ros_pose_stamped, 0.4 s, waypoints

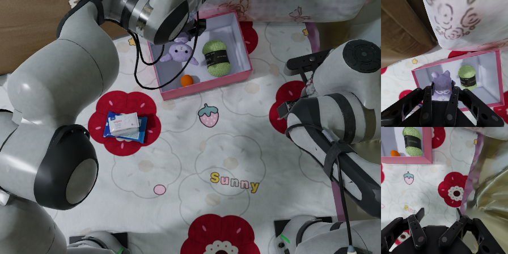R 343 -285 199, 0 0 -100, 18 -98 0, 89. L 603 16 156, 8 -1 -100, -7 -100 1, 45. Camera 113 26 1111, 22 -2 -97, -7 -100 0
right_pose: {position: {x: 0.3430, y: -0.2854, z: 0.1994}, orientation: {x: 0.996, y: 0.090, z: 0.001, w: 0.001}}
right_gripper: {position: 0.0891}
left_pose: {position: {x: 0.6031, y: 0.0160, z: 0.1564}, orientation: {x: 0.998, y: -0.036, z: 0.042, w: 0.004}}
left_gripper: {position: 0.0446}

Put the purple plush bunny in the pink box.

right_pose: {position: {x: 0.3429, y: -0.2855, z: 0.1994}, orientation: {x: 0.996, y: 0.090, z: 0.001, w: 0.001}}
right_gripper: {position: 0.0893}
left_pose: {position: {x: 0.6044, y: 0.0154, z: 0.0898}, orientation: {x: 0.998, y: -0.036, z: 0.050, w: 0.005}}
left_gripper: {position: 0.0096}
